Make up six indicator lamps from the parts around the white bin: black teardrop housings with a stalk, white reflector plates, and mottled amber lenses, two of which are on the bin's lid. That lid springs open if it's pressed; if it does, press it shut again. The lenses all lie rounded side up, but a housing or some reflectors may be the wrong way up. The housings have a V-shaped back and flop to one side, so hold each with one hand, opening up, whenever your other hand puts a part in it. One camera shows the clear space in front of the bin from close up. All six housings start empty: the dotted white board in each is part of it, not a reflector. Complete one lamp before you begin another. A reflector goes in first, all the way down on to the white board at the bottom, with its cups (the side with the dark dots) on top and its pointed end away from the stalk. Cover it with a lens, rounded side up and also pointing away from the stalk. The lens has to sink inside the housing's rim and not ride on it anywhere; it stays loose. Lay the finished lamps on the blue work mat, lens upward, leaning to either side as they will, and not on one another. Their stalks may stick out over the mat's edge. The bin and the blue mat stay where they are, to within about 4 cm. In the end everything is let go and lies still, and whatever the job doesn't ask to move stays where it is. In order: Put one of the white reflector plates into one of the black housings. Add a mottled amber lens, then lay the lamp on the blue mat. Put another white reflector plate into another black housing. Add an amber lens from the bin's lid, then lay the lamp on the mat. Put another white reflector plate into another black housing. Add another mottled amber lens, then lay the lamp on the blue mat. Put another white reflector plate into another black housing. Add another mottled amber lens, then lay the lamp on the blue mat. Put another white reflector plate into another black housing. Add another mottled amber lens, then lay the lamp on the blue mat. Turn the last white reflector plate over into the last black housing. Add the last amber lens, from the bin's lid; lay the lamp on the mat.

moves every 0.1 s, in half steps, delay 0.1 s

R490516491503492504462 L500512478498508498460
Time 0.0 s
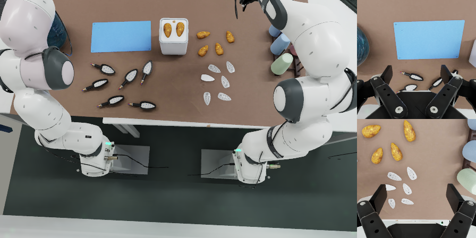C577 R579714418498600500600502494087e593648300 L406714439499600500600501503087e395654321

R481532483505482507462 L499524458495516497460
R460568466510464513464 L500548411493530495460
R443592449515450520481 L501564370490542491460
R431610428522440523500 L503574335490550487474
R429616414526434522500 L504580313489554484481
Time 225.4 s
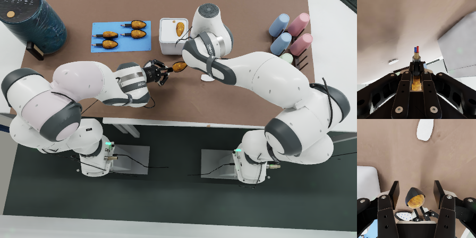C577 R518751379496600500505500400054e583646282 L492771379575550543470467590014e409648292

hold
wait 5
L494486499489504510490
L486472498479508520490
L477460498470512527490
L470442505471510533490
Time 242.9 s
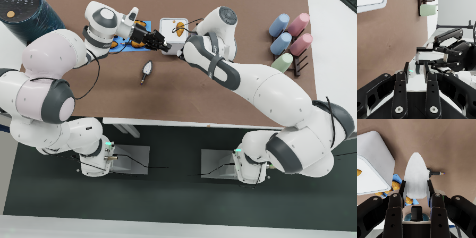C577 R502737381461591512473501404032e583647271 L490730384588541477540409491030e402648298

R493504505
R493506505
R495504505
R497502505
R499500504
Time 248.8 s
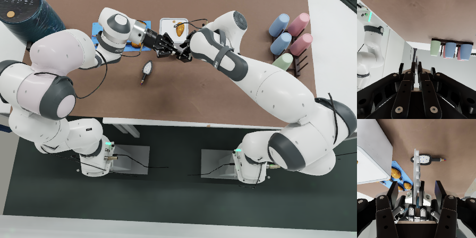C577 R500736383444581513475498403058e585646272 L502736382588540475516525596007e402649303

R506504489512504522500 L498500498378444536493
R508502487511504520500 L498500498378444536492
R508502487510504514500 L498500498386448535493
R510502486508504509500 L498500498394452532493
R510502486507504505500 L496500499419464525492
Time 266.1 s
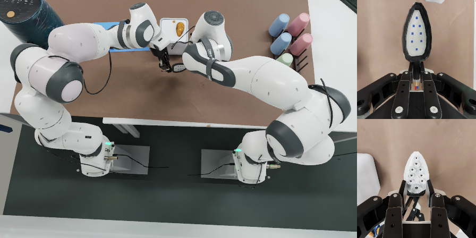C577 R512754378483599503504503400032e583646281 L489771377535587464495464407015e406654318

R447518511491500481490
R441528512490500487490
R439540510489500496490
R438548506490498500490
R450550504490498502490
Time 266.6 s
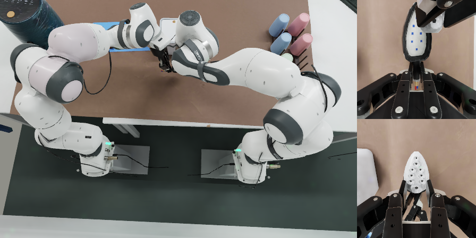C577 R503756378497600504504504400032e582648292 L489771377535587464495464407015e406654318

R460548504490498502490
R470540505492498503490
R477534506494500503490
R481524505
R485518505
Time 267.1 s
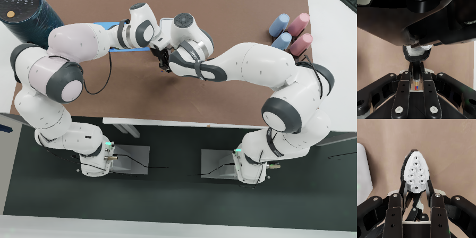C577 R499762378497600501504502400032e581650299 L489771377535587464495464407015e406654318

R486514502
R487514504
R487514504
R487514504
R488514504
R490510504
R495506505
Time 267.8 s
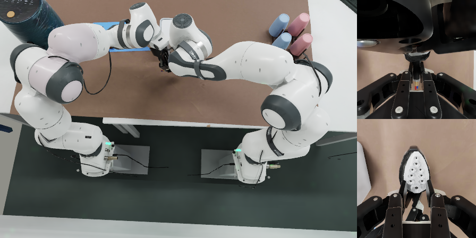C577 R497763378497600500505500400032e581650301 L489771378535587464495464407015e406654318

R499502504
hold
R504496497
R504496497
R504496497
R504496497
R506496497
R506496499
R506496499
R506496499
R504498497
R504500497
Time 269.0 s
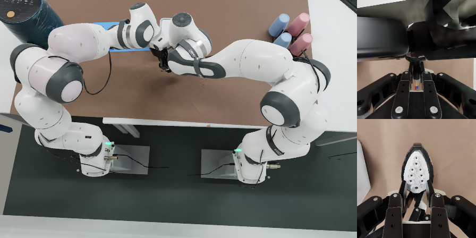C577 R496764379496600499505500400032e581651303 L489771377534587464495464407015e406654318

R504500497
R503502495
R503502495
R503502495
R503502495
R503502495
R504502497
R504502497
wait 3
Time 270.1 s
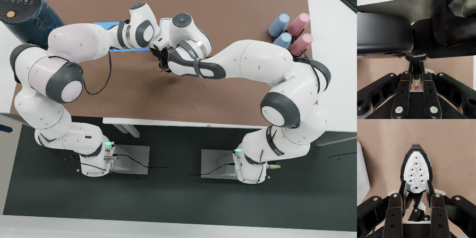C577 R497764379496600499505500400032e581651303 L489771377534587464495464407015e406654318

hold
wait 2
R498500500498500500514
R498498500498500500513
R498498500498500500513
R498498500498500500508
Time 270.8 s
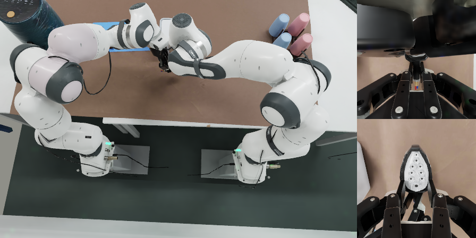C577 R497764379496600500505500400037e581651303 L489771377534587464495464407015e406654318

hold
hold
R500478502
R502456502
R534428507500492500512
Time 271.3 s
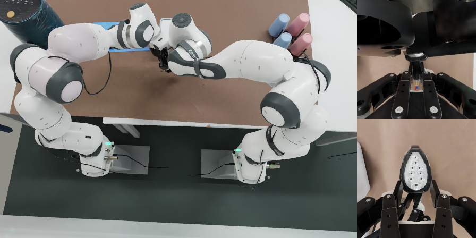C577 R497763379497600499504499400045e581650302 L489771377534587464495464407015e406654318

R562406508502484502512
R558420521506446501511
R544440533512412500500
R518468538516386497500 L481498493
R501488542513374496500 L459496486
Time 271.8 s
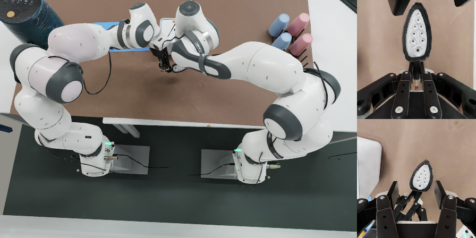C577 R505751382499600503525503403057e582648293 L489771377534587464495464407015e406654318

R497494553515368491500 L429492475
R492494564516364489500 L409486464
R485496569516362487500 L415484465
R481500572516362485500 L428484469
R479502572514362484500 L454488477
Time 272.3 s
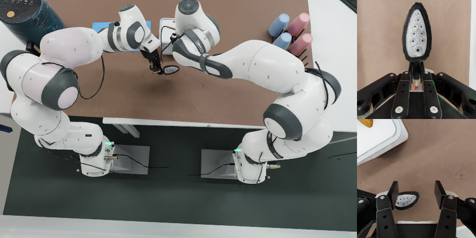C577 R507747388501599512589505454057e582648293 L478771374534587463496462407015e404651311

R479502572513364482500 L473490484
R479500570511364478500 L489494492
R479500570510364474500 L497496496501504496490
R477498571510364472500 L500496498501504496490
R475500571509364470500 L502496500501504494490
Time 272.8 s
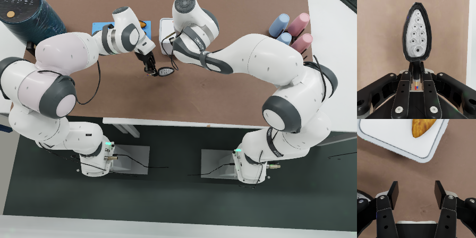C577 R507745400502597523588487546057e582649299 L472770371533588465497464407015e403649305

R473500569509364468500 L502496500501504494490
R473502569509366466500 L502496500
R475500569506366465500 L500496500
R475500569506366463500 L502496498
R475500569505368459500 L502498498
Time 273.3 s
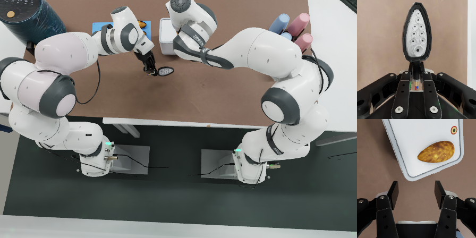C577 R507742410504595532518468593057e582651305 L472770372535587465494464407015e403649305

R475502569505368457500 L504498497
R475502567504370453500
R475502567504370451500
R475502567504372449500
R475502567503372447500
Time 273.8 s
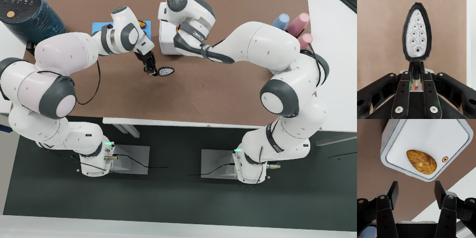C577 R506740420506592539442472576057e583654311 L472769371535587465494464407015e403649304

R476514563500388451500
R477524556499402458500
R479540542498432474500
R479550530498456486500
R481548519497476496500
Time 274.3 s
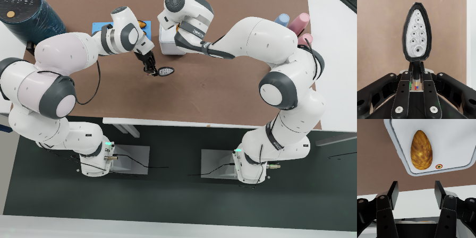C577 R505741430509589545402499520057e583657318 L472769371535587465494464407015e403649304

R482540513498484500500
R484528511498488502500
R485520509498490502500
R487516506498492502500
R487516506498492502500
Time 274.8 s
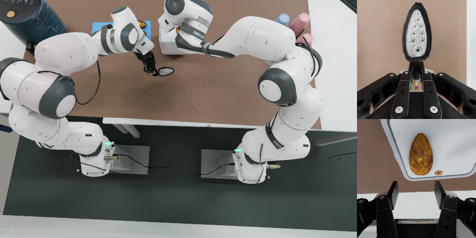C577 R504745431508589546401501515057e583659320 L472769371535587465494464407015e403649304

R487516506498492502500
R487516506498492502500
R487514506496492503500
R491512506496494503500
R495504505
R497498505
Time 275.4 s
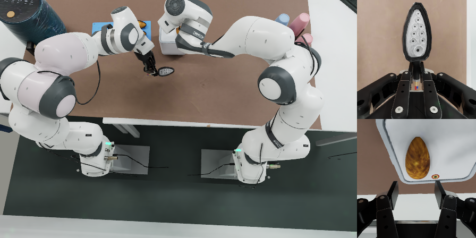C577 R503747431506589545401501512057e583659322 L472769371535587465494464407015e403649304

R499496504
hold
hold
hold
hold
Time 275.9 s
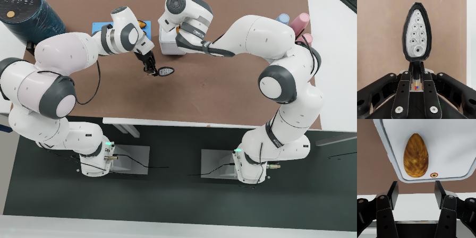C577 R502747432505589545401500511057e583660323 L472769371535587465494464407015e403649304

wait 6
R502510498
R502522498
R502530498
R502536498
R502532498
R500526498
R500516498
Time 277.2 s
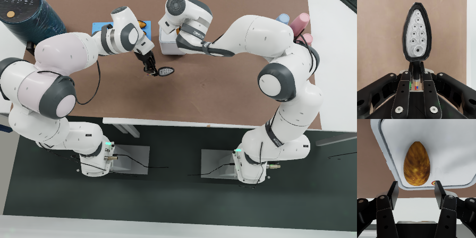C577 R502751432506590543401501510057e584661325 L472769371535587465494464407015e403649304

R500510498506504501500
R500506498507504503500
R500504498507504503500
R500504498504504501500
R502504498
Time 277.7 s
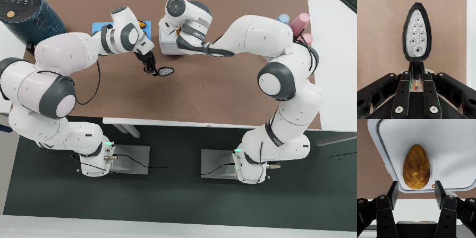C577 R502753432505590544401501510057e584662325 L472769371535587465494464407015e403649304

R501502496
R501500496
R502496498
R504492497
R506492499
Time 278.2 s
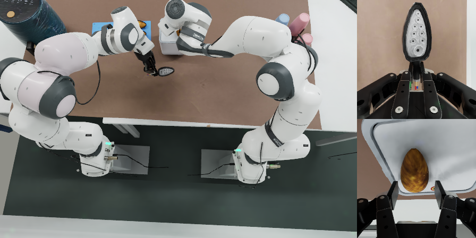C577 R502754432505589544401500512057e583662325 L472769371535587465494464407015e403649304

R506492497
R504496497
hold
hold
hold
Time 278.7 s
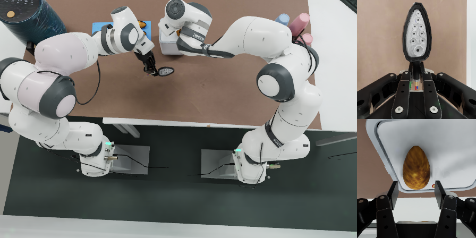C577 R502753432506589545401501512057e583661324 L472769371535587465494464407015e403649304

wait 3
R500504500
R500506500
R500508500
R498510500
R496508501
R496506501
R494504503
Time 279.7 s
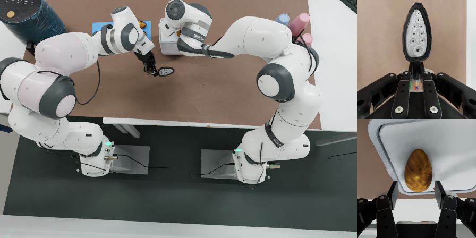C577 R503754431506589545401501512057e583661324 L472769371535587464494464407015e403649304

R494504503
R494504503
R496504503
R496504503
R496504503
R496504503
R498504502
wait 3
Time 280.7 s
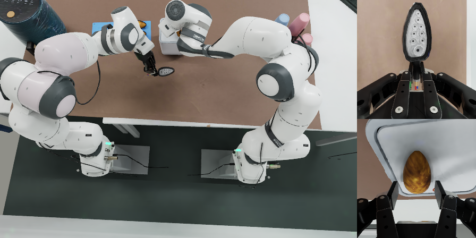C577 R502754431506589545401501512057e583661325 L472769371535587464494464407015e403649304

hold
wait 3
R498498502500500502460
R498498502500500502460
R500498502500500500460
R502498502500500500460
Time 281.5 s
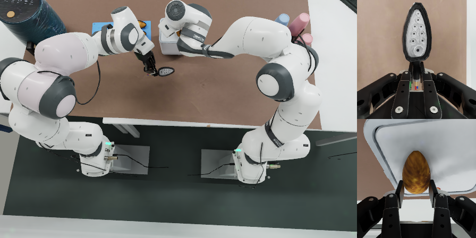C577 R502754432505589545401500512040e583661325 L472769371535587464494464407015e403649304

R502498502500500500460
R502498502500500500460
R502500500
R502500500
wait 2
R502476500
R502452498500502502490
R504440485497526517490
R511436468493550534490
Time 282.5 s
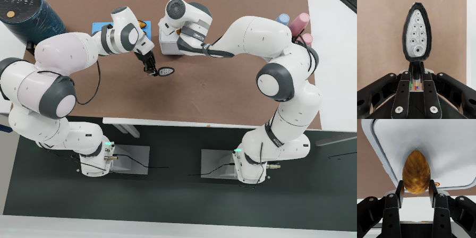C577 R502752433504589546401498513040e583661324 L472769371535587464494464407015e403649305

R518454448490580550490 L519502507
R524472433488600561490 L541504514
R528492422484612565490 L571508525
R531504420480618566490 L595514533498500498490
R538506421478620564490 L588516532
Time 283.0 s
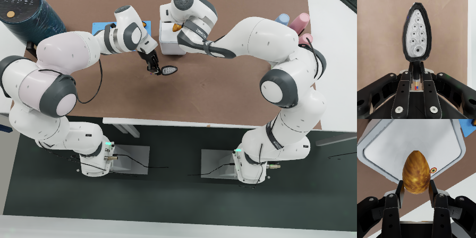C577 R502746428496591540422472556040e584657319 L476769372535587465495465407015e403650306

R538504423476624563490 L574518528
R538504425473624559490 L548516521
R538502425471626557490 L529512516
R539502427468626554490 L514508510
R539500427466628552490 L507506505
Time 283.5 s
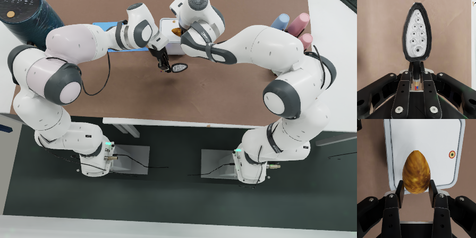C577 R505748416484594530508471595040e585652308 L489770377537586464495463407015e405654316

R537500429463628549490 L502506502
R537500429461630547490 L502506500
R535500429458630543490 L502506500
R535500431456630542490 L500506500
R535500431454628538490 L502504502
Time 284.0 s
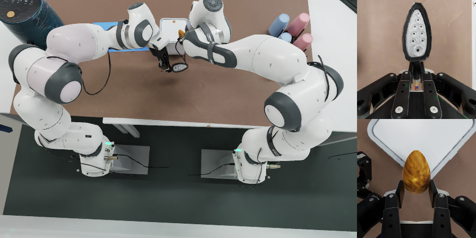C577 R508750405474594521580509559040e585649298 L489770377536586464495463407015e405654317

R535500431451628536490 L500504502
R535498429447626533490 L501504504
R535498427442626532490 L498502502
R535496427438626528490 L496502503
R533496428435626527490
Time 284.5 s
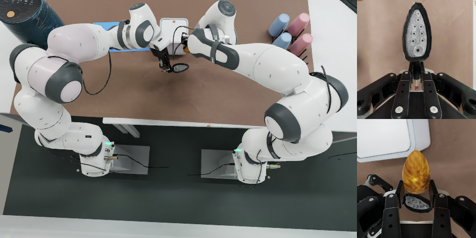C577 R510751396467593514592535484040e584647291 L490771377536586464494464407015e405654318

R533494428433624523490
R531494428433622521490
R527494431434616519490
R526492435436610517490
R522496448451582512490
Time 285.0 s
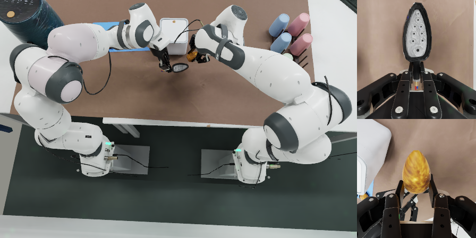C577 R515753385459591501537518409040e583646283 L490771377536586464495464407015e405654318

R518500459465558508490
R511502470481534505490
R506502477488520504490
R503498481495512505490
R502492486499508504490
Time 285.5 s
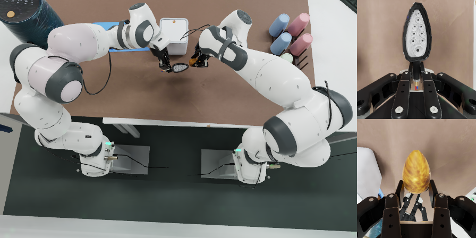C577 R517755381456590497508500400040e583646281 L490771377536586464495464407015e405654318

R500490488501506504490
R500488490501506504490
R500488490501506504490
R500488490501506504490
R502490489
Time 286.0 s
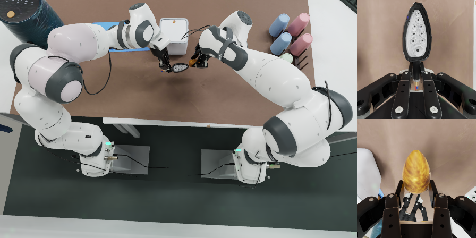C577 R517755381455589497506499400040e583646280 L490771377536586464495464407015e405654318

R505492491
R503494491
R501498494
hold
hold
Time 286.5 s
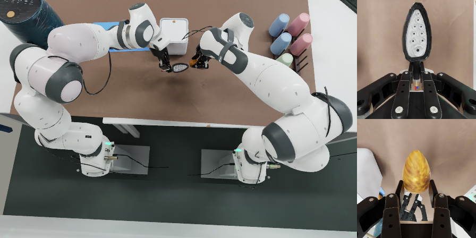C577 R517754379455589499504500400040e582647277 L490771377536586464495464407015e405654318

hold
R496500503
R496500503
R496500503
R496500503
R496500503
R497500505
R484500503499498494490
R472500503500498486490
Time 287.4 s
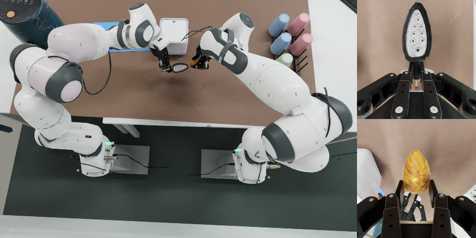C577 R518754379455589498504500400040e582647276 L489771377536586464494464407015e405654318

R460500504500500476490
R455502507501502467490
R449502512501504467490
R448502517503504467490
R444508519502504473490
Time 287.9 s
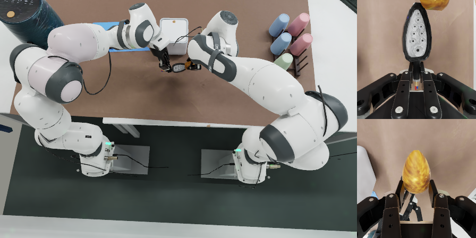C577 R512754377468595497506499400040e580647277 L489771377536586464494464407015e405654318

R441514522503504479490
R435528521502504488490
R431538522501504494490
R442542520
R455542520
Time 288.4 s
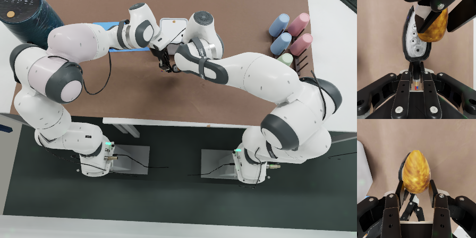C577 R501758376482598499506500400040e581647288 L489771377535586464494464407015e405654318

R469534519
R476526516
R480516513
R484508511
R485506509
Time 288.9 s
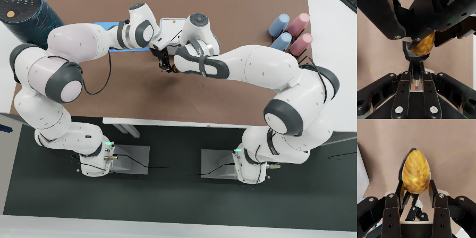C577 R498763378481598497505498400040e583649297 L489771377535586464494464407015e405654318

R487504508
R487504508
R487506508
R487506506
R488506504
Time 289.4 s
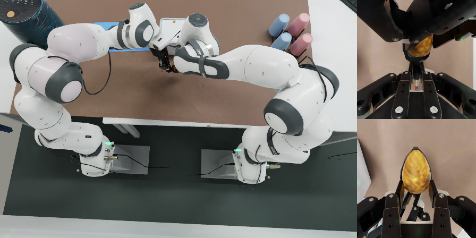C577 R498763378482598498505499400040e583649297 L489771377535586464494464407015e405654318

R492504501
hold
hold
R502498502
R504496501
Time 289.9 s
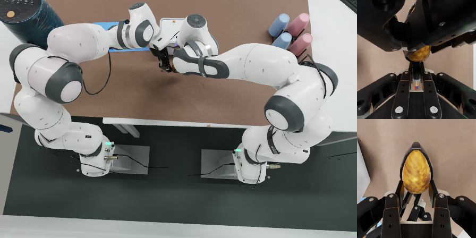C577 R496764379481598499504499400040e583649300 L489771377535586464494464407015e405654318

R504498501
R504498501
R504498499
R504498499
R504498499
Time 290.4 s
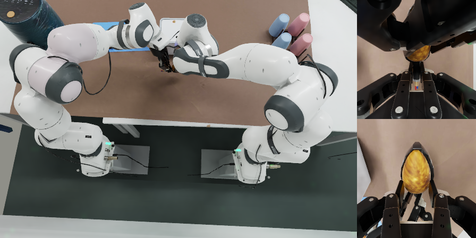C577 R496764379481598499504499400040e583649300 L489771377535586464494464407015e405654318

R504498499
R504498499502500500515
R504496499502500500515
R504496499502500500515
R504496499502500500509
hold
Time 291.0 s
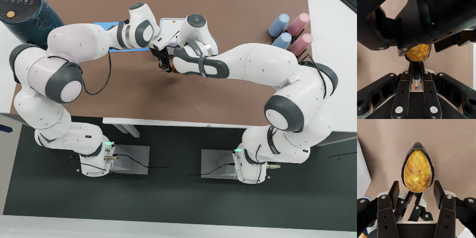C577 R496763379481598499504500400055e583649299 L489771377535586464494464407015e405654318

hold
R499482496
R497464496
R532438497
R566418495
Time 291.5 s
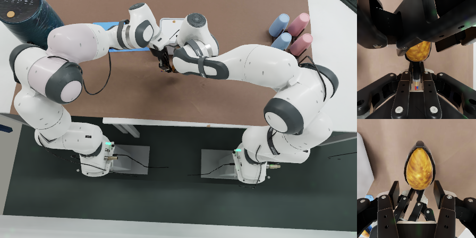C577 R496761379481598500504501400054e583649296 L489771377535586464494464407015e405654318

R601426500
R622444502
R609474496
R588496492
R557508489
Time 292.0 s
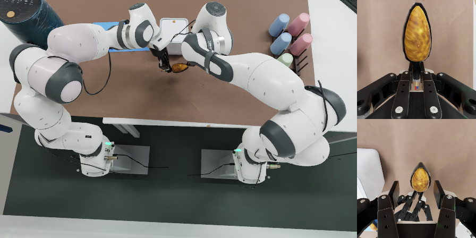C577 R510749381481598501504501400054e580647281 L489771377535586464494464407015e405654318

R535512490
R521510491
R511508492494498501500
R509506492
R507506491
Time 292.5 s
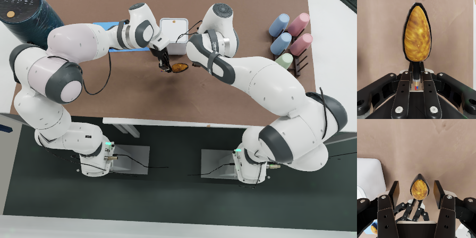C577 R517749381482598501503502400054e579647276 L489771377535586464494464407015e405654318

R507506493
R507506493
R505504495
R503504495
R499502496
R497502496
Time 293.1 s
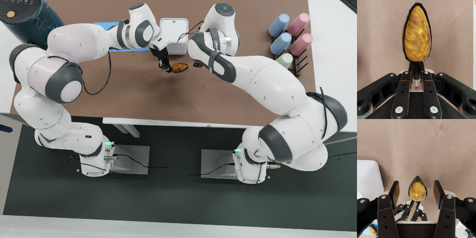C577 R518750380481598499504500400054e579647277 L489771377535586464494464407015e405654318

hold
hold
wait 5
L486490510505500507490
L471480519510502514490
L437458539522504533490
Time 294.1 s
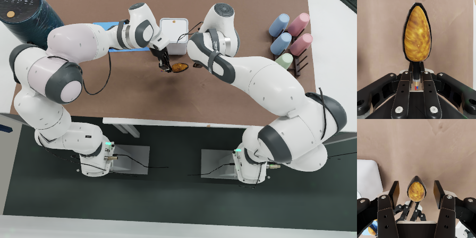C577 R518750379481598499505500400054e579647276 L489771377535586464494464407015e405654317

L406440556530504550490
L385422565537504563490
L374410571541504566490
L370408574544504568490
L370410574544504568490
